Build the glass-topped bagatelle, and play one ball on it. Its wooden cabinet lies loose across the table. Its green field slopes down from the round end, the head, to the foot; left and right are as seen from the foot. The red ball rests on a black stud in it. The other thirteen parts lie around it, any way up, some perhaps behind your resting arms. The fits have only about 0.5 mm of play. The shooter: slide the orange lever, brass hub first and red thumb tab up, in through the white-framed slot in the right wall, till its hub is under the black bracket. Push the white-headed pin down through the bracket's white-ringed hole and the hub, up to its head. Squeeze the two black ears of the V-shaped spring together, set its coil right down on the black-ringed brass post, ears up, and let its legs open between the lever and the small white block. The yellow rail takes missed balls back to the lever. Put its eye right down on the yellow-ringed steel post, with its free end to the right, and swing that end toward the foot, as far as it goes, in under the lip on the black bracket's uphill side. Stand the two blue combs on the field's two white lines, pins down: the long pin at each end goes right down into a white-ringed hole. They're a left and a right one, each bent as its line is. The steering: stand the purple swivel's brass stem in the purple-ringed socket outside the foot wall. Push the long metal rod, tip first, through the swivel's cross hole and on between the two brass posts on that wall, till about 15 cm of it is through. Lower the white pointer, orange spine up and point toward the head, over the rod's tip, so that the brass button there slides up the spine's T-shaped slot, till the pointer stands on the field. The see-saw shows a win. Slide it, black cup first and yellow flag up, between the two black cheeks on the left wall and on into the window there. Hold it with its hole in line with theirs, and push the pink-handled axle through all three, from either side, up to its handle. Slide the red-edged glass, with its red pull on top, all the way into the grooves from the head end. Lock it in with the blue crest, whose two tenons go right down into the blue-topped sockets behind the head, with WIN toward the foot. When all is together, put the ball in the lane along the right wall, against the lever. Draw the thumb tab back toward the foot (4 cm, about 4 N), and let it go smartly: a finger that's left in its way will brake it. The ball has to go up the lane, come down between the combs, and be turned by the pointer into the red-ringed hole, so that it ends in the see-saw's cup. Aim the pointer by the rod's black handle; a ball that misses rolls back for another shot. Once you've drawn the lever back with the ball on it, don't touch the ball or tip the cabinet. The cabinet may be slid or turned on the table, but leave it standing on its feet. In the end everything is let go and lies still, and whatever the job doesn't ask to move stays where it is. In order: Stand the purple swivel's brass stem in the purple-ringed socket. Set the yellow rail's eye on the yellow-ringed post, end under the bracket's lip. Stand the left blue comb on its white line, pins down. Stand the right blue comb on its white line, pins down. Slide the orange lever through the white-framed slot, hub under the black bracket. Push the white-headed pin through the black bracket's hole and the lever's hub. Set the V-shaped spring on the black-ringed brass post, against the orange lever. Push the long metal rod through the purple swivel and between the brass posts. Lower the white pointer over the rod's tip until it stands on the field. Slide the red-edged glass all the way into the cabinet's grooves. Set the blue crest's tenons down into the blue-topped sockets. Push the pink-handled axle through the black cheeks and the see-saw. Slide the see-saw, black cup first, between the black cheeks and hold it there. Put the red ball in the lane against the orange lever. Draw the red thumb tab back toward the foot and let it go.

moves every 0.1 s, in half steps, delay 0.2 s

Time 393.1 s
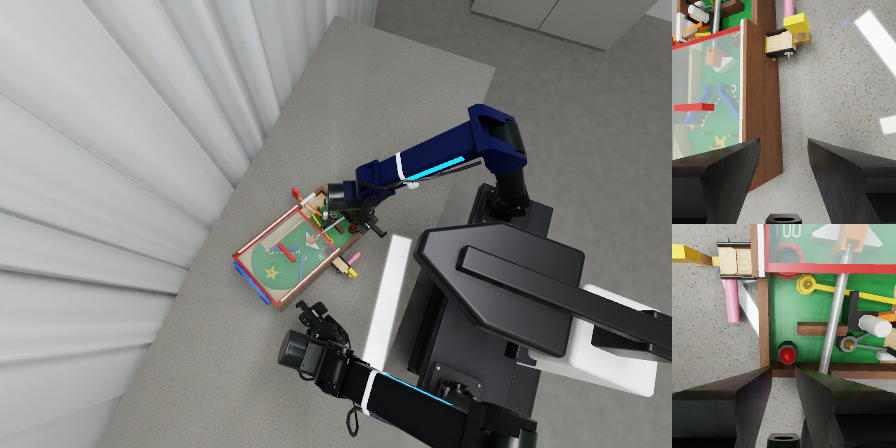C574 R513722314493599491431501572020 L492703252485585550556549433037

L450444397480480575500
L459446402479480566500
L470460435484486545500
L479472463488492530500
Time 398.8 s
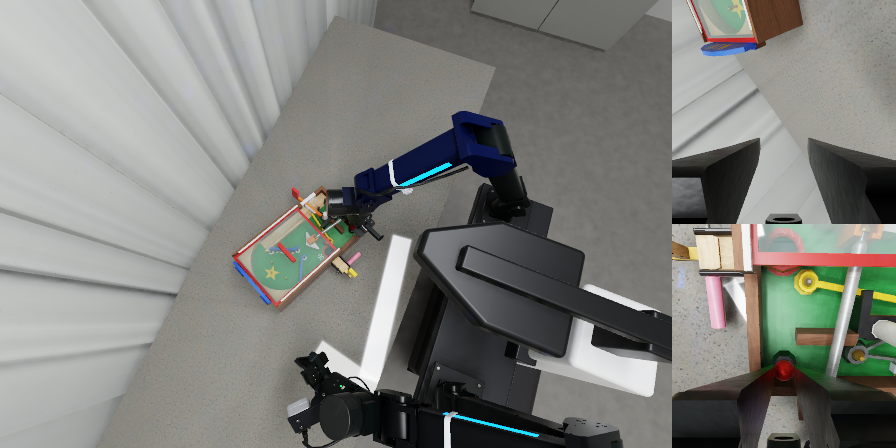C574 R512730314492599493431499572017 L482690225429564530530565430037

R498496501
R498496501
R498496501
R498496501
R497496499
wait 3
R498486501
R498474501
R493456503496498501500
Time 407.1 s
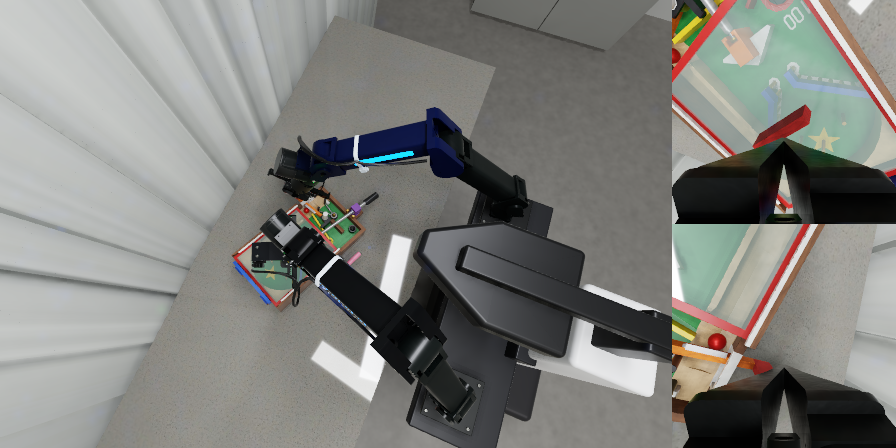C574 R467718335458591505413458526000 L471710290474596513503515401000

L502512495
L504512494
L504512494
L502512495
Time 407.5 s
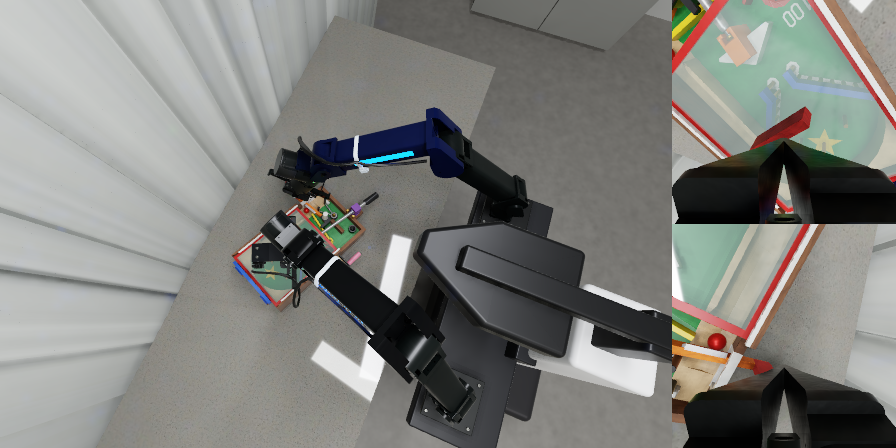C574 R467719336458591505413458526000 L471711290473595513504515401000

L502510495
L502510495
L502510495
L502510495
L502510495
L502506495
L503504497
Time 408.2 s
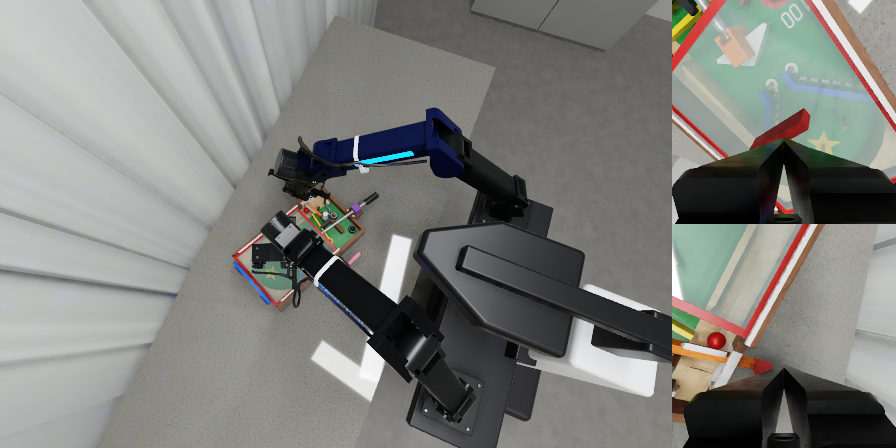C574 R467719336458590506413458526000 L471712290474596513504514401000

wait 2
L501508497
L502518499
L500522500
L500522500
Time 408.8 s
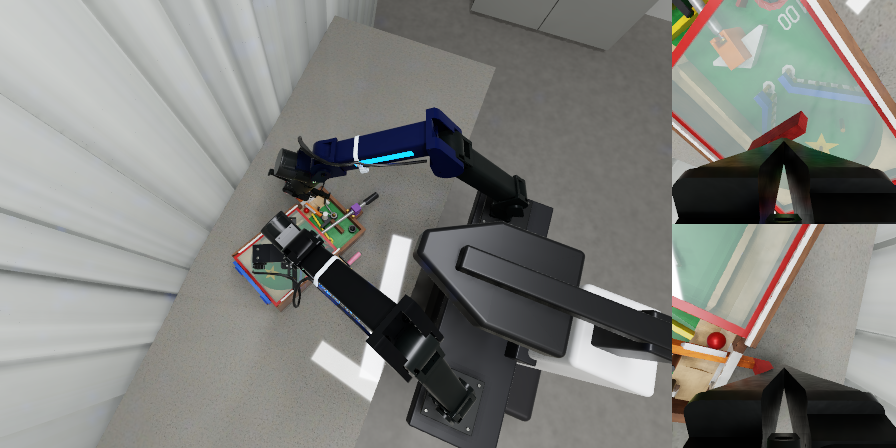C574 R467719336458590506413458526000 L471713290474596512504513401000

L500522500
L500524500
L500526500
L500524500
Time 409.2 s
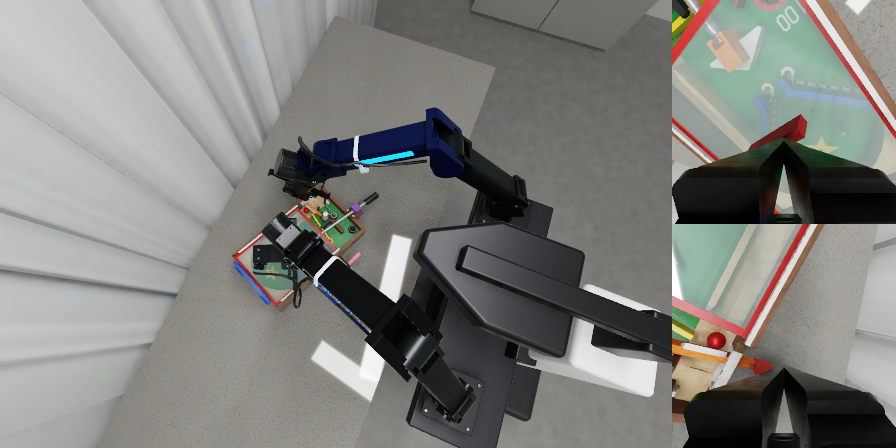C574 R467719336458590506413458526000 L471714290474596512504514401000

L500526500
L500528500
L500528500
L500528500
L500530500
L500530500
L500530500
L500530500
L501532502
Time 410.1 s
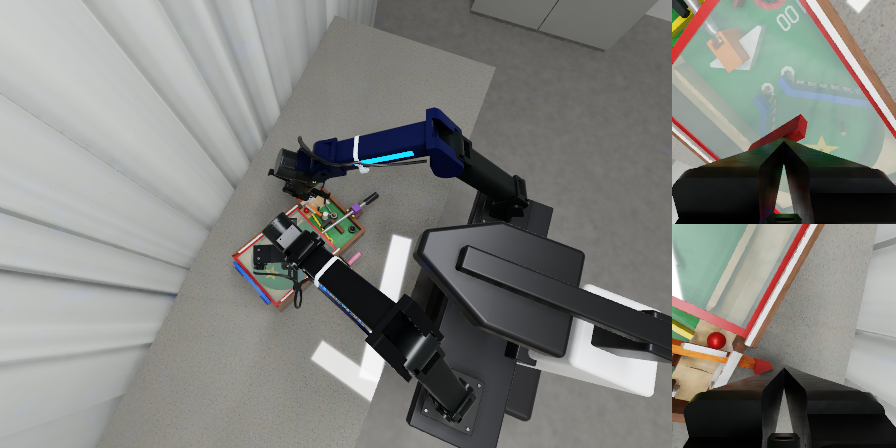C574 R467719336458590506413458526000 L471714290473596512504514401000

L501532502
L500532500
L500532500
L500532500
R497516499 L500532500
R495534498 L501532502
R497532497 L503532501
R501520497 L502534499
R501504502 L500534500
R504502505 L500534500
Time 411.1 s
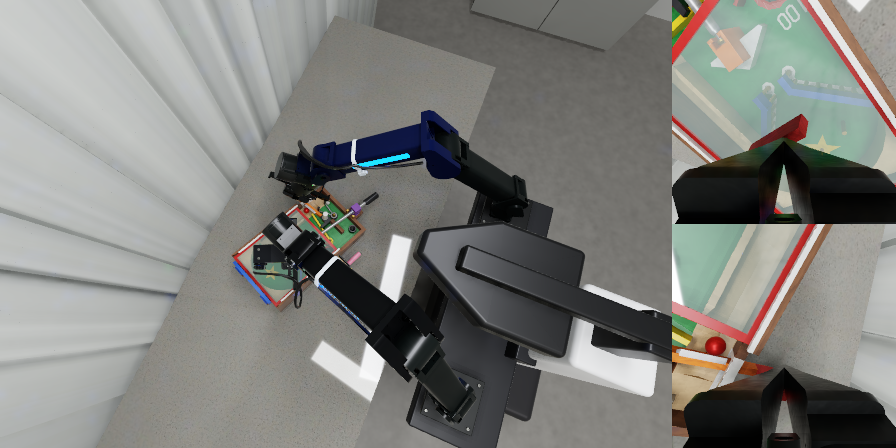C574 R467723336458590506413458526000 L471714290473595512504514401000

R513508516501500497500 L503534501
R519512525502502495500 L503534501
R526516539504504494500 L500534500
R539520554506506489500 L500534500
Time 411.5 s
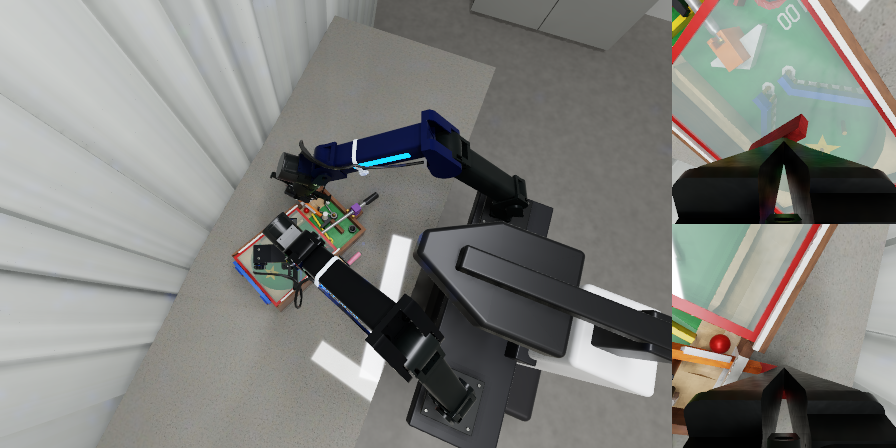C574 R468723336458591506413458526000 L471714290473595512504514401000

R548524561507508486500 L503534501
R554530567509508484500 L503534501
R561534573510510483500 L500534500
R568540578513512480500 L502534499
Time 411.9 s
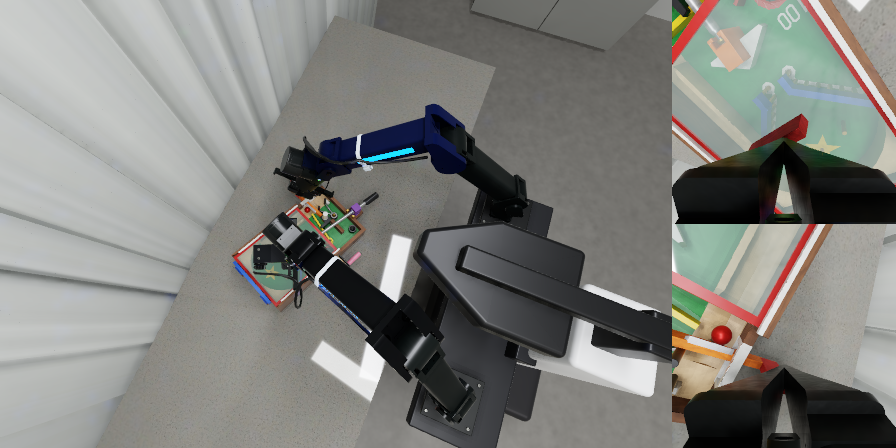C574 R470723338457590504413457526000 L471714290473595512504514401000

R576546582514514475500 L503534501
R583552585515516473500 L502534499
R577550581517516472500 L502534499
R570552573517516472500 L502534499
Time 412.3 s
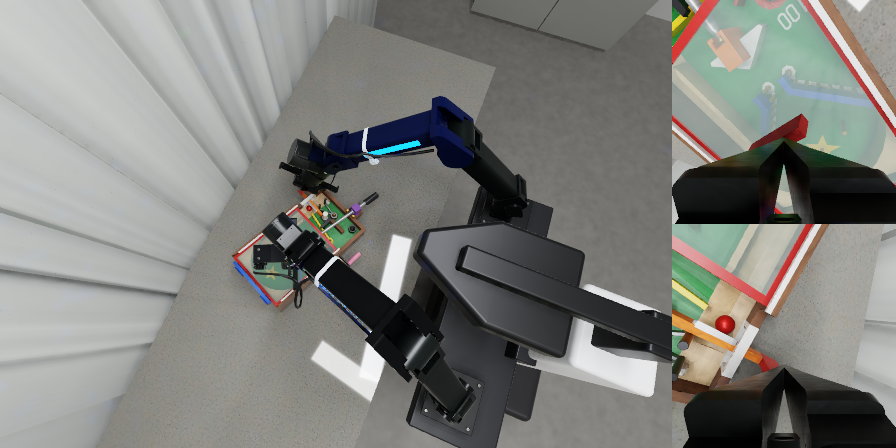C574 R473722342455589502414456526000 L471714290473595512504514401000

R566552568519516471500 L503534501
R566552568519516471500 L503534501
R566552568518516469500 L502534499
R566552568516516470500 L502534499
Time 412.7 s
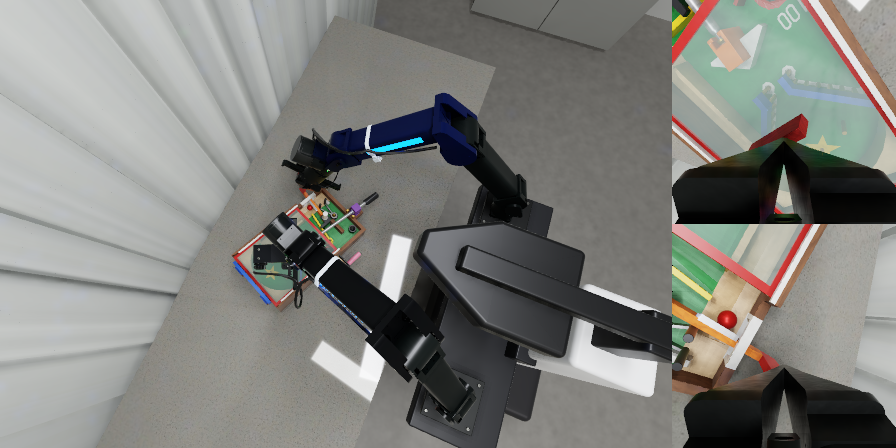C574 R474722343454589502414455526000 L471714290473595512504514401000

R566552568516516470500 L502534499
R566552568517516472500 L503534501
R566552568519518471500 L503534501
R566552568518518469500 L502534499
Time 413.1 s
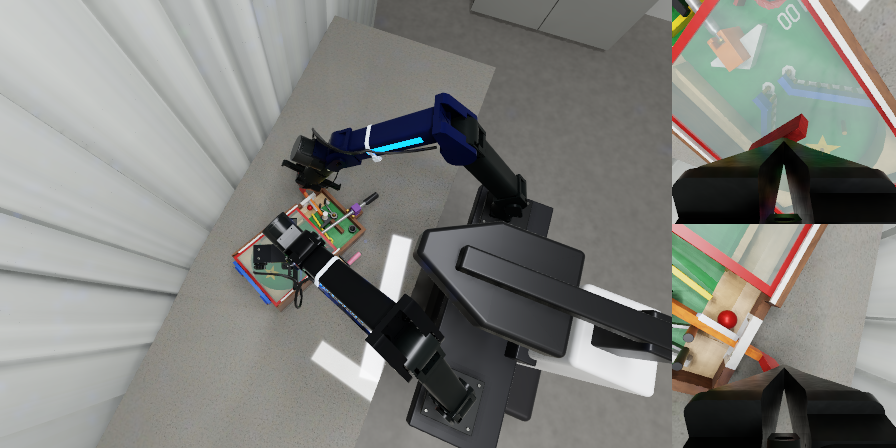C574 R474722343454589502414455526000 L471714290473595512504514401000

R566552568518518469500 L502534499
R566552568518516469500 L502534499
R562510579519516471500 L502534499
R559468588519518471500 L502534499
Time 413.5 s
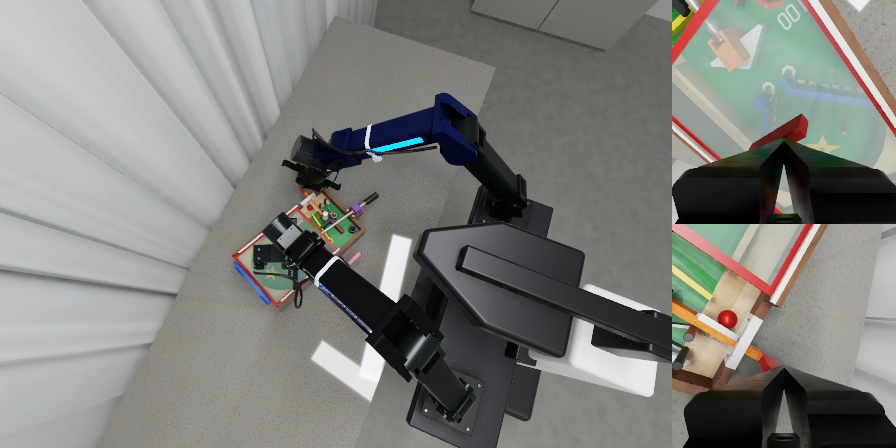C574 R474722343454589502414455525000 L471714290473595512504514401000

R556478581517516474500 L503534501
R517484526503504492500 L503534501
R501498491 L503536501
R501502493 L502536499
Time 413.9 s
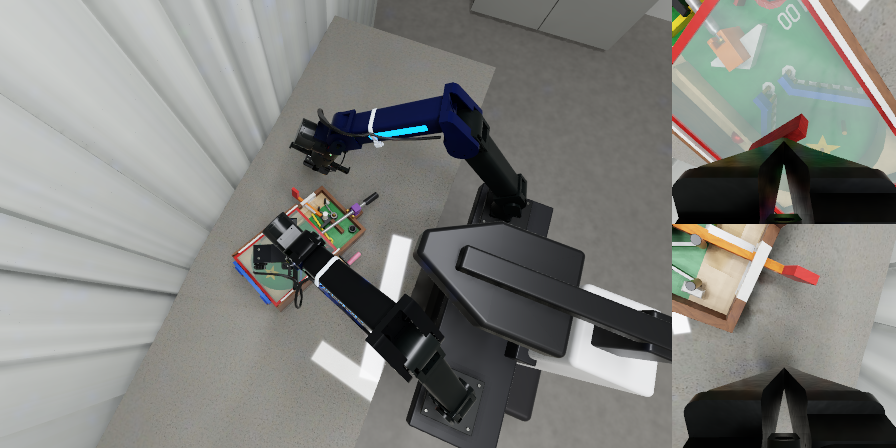C574 R482719356467593513412465530000 L471714290473595512504514401000

L502534499
L502534499
L503536501
L503534501
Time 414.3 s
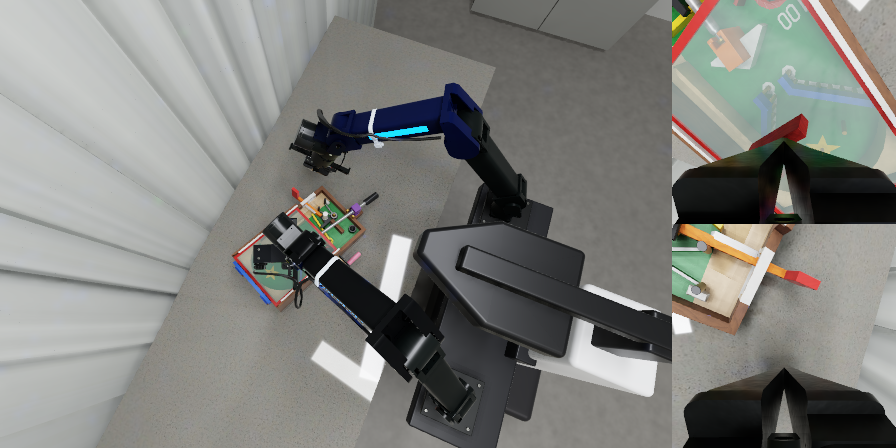C574 R482719355467594512411465530000 L471714290473595512504514401000

L502534499
L502534499
L502534499
L503534501
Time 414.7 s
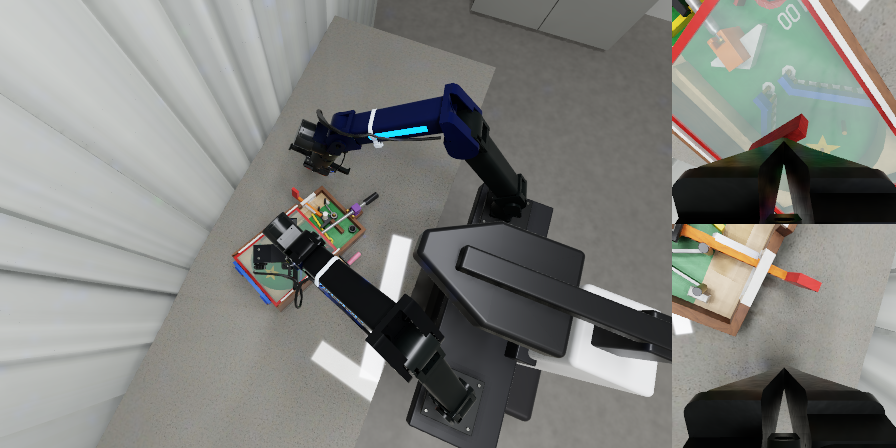C574 R482719355468594512411466530000 L471714290473595512504514401000

L503534501
L503536501
L502534499
L502534499
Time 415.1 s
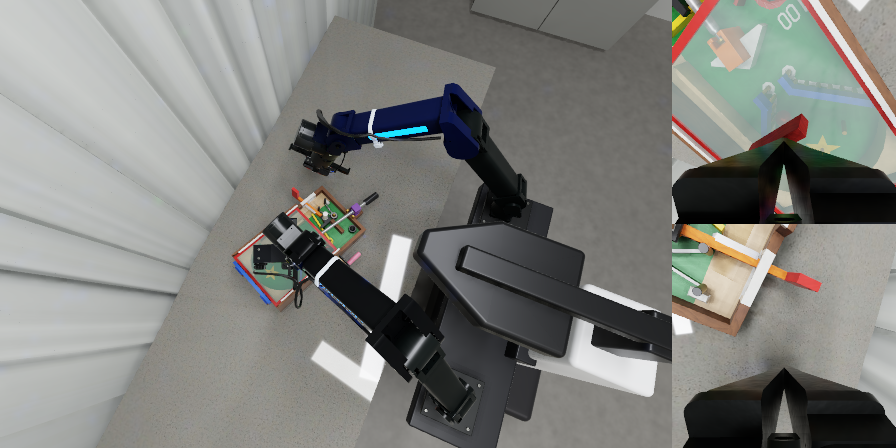C574 R482719355468594512411466530000 L471714290473595512504514401000

L502534499
L503534501
L503534501
L502534499
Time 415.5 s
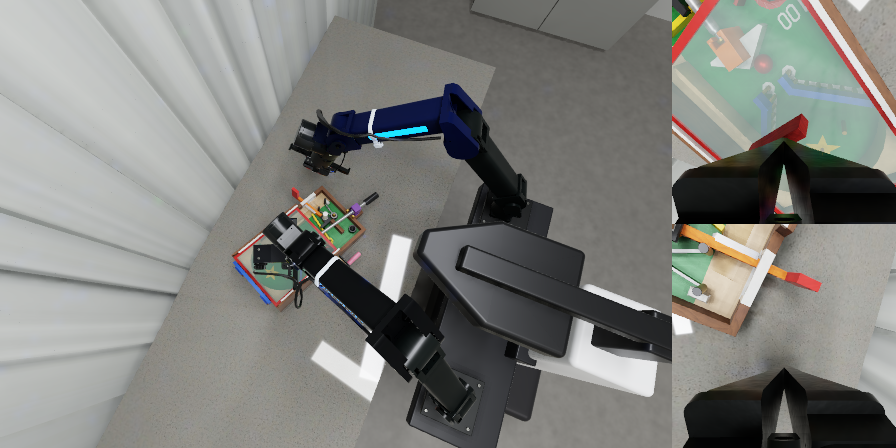C574 R482719355468594512411466530000 L471714290473595512504514401000

L502534499
L502534499
L503536501
L503536501
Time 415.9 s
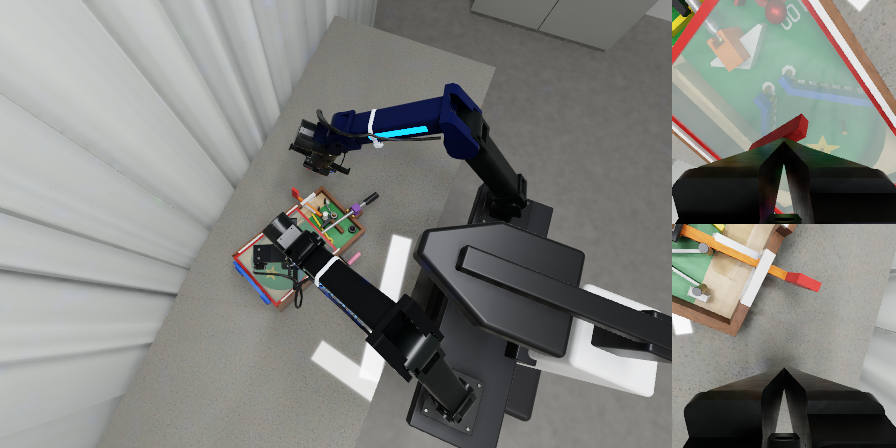C574 R482719355468594512411466530000 L471714290473595512504514401000

L502536499
L502534499
L503534501
L503534501
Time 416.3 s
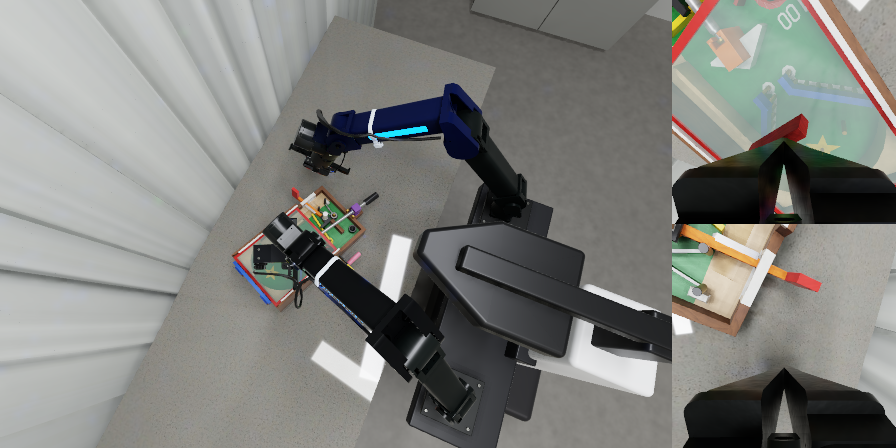C574 R482719355468594512411466530000 L471714290473595512504514401000

R516486502503496503500 L502522499
R533470506505492507500 L502510499
R556446512510486515514 L503490497
R571432515513482521507 L502468495
R582426517519476525508 L498446473506494500514
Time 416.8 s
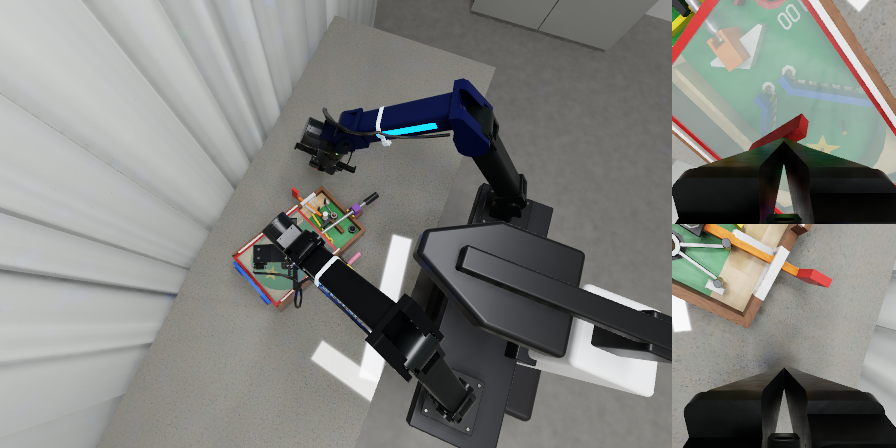C574 R488716355466593512411464526002 L471714290473595512504514401000

R587426519523474525500 L490430452515490505505
R596432520529472525514 L482430421523482510500
R598436519532472526511 L481438404529478514500
R600446518536472525512 L488442395531476518513
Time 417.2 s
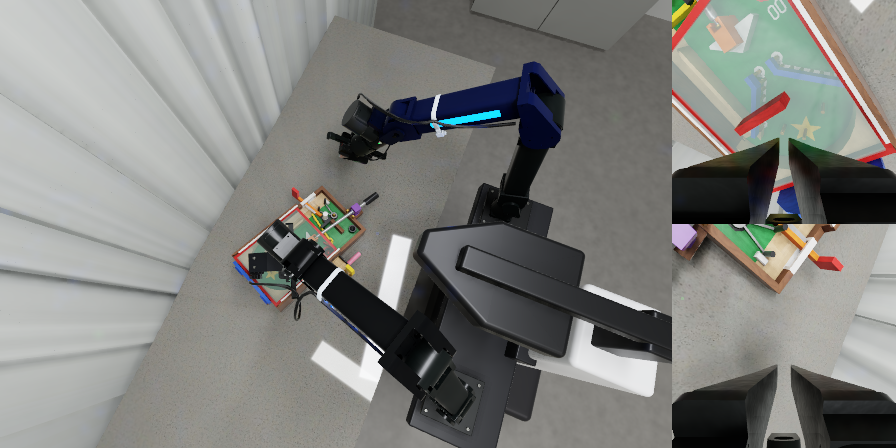C574 R506702358451586516414450509014 L470704282471595515509518402004

R601450520540472525508 L494442393532476522513
R595462518540474520505 L506450392533476523516
R586470515540478519500 L515456391532476526510
R553482509529484512500 L524466393529476529511
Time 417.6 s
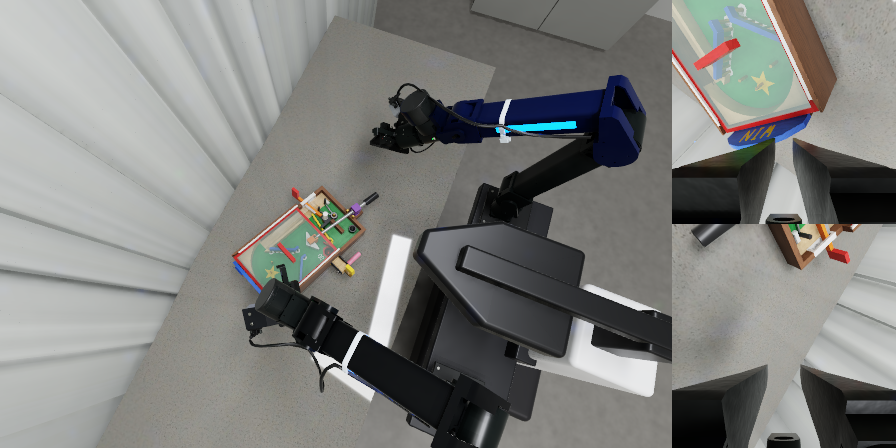C574 R528693361437573525423439484029 L470695259458587525522536410016

R524486506519488510500 L531470393528476532507
R504488500509492507500 L536476406523480532505
R498488501506496504500 L537480419521482532500
R496490500504498505500 L524486452514490525500
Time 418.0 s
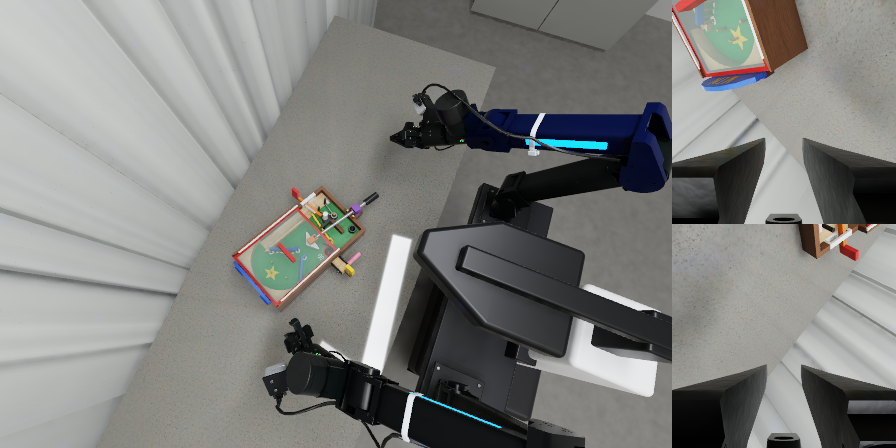C574 R538691363431566530428438468029 L477691235439574529530555422029

R496490500 L509486479509496516500
R496490500 L499486498506502509500
R496490500 L499488503504502505500
R496490500 L500490504
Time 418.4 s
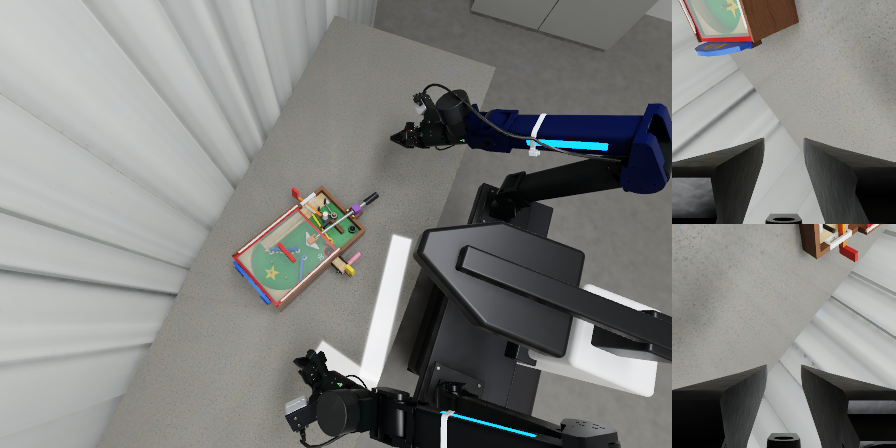C574 R538691363430565530428438467029 L481690225429565527530563428030

R497490499 L500490504
R497490499 L500492504
R497492499 L500494504
R497494499 L499494503
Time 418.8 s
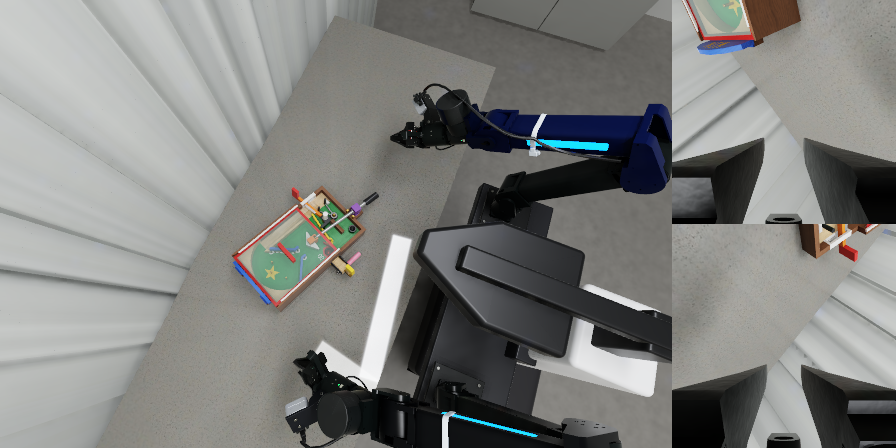C574 R538691363430565530429438467030 L481690225429564528529564429030

R496494500 L499494503
R496492500 L499494503
R496492500 L499494503
R496492500 L499494503
R497492499 L499496503
R497492499
R496492500
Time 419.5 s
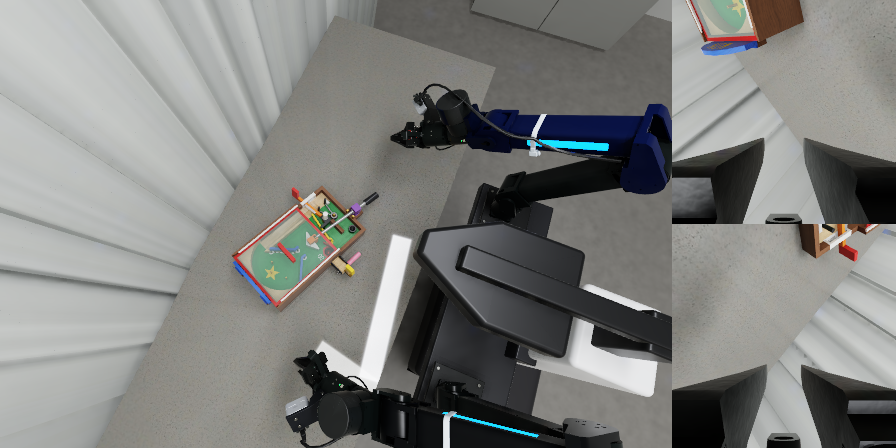C574 R538691363430565530429438467030 L482689226428563529528565429030

R496492500
R496492500
R496492500
R496492500
R497494499
R497494499
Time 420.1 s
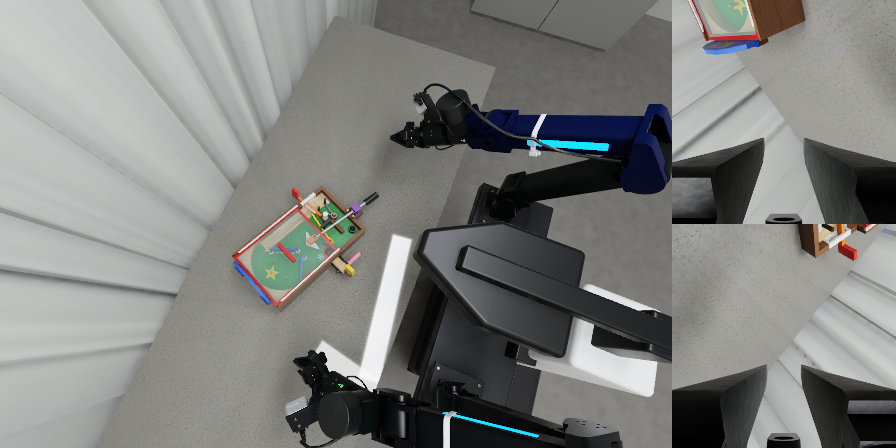C574 R538690363430565530429438467030 L481689226428563529528565429030

R497494499
R497494499
R497494499
hold
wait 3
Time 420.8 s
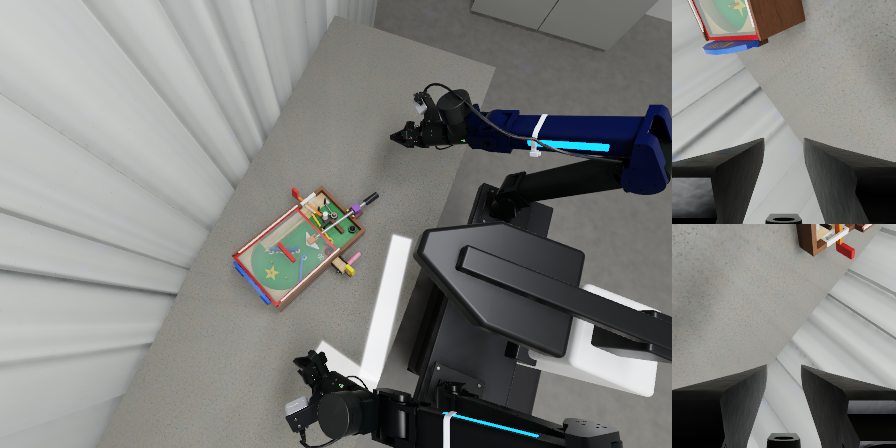C574 R538690363429564530430438466030 L481689226428563529528565429030

hold
hold
hold
hold
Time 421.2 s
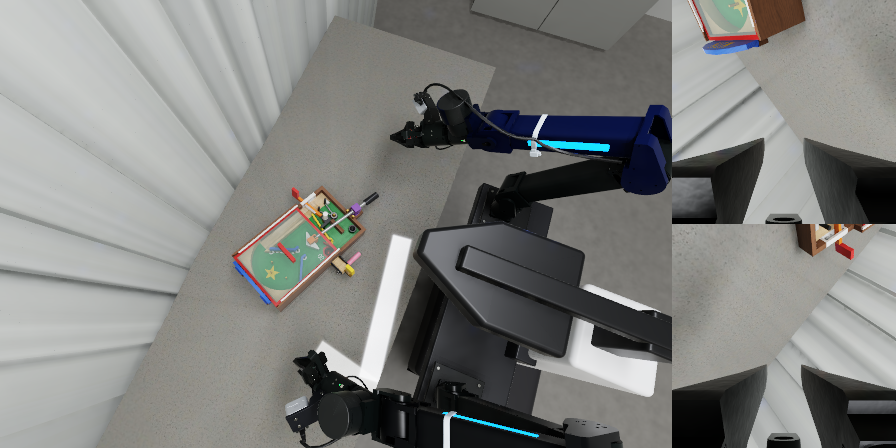C574 R538690363429563530430437466030 L481689226428563529528565429030

hold
hold
hold
hold
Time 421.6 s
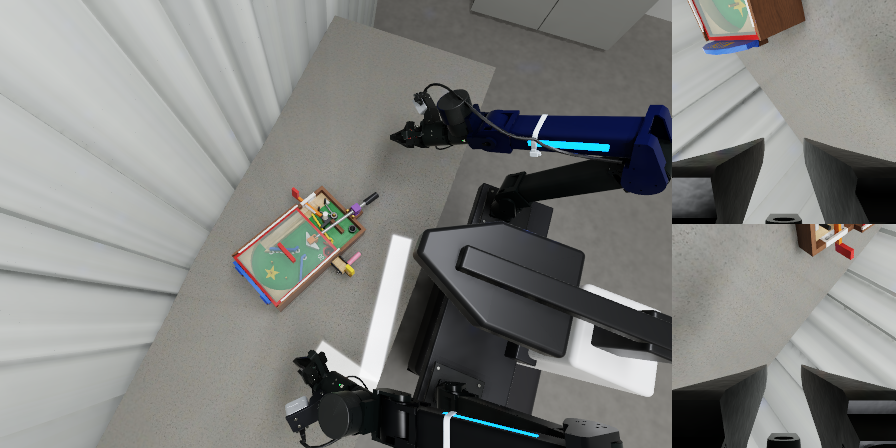C574 R538690363429563530430437466030 L481689226428563529528565429030

hold
hold
hold
hold
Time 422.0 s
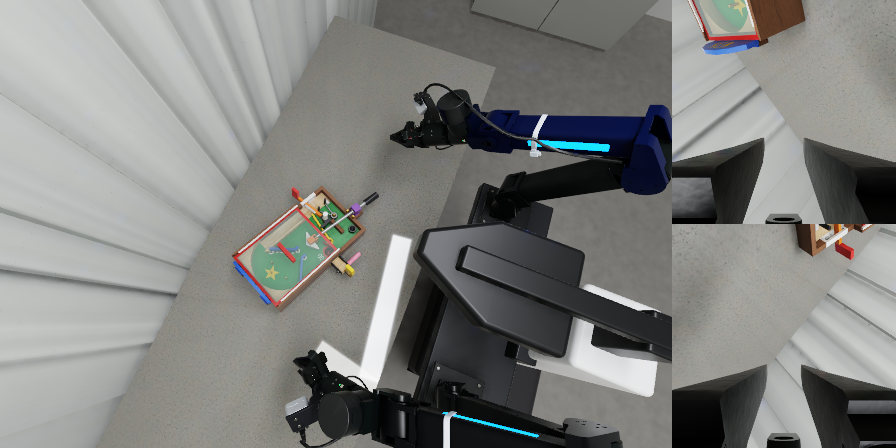C574 R538690363429563530430437466030 L481689226428563529528565429030

done
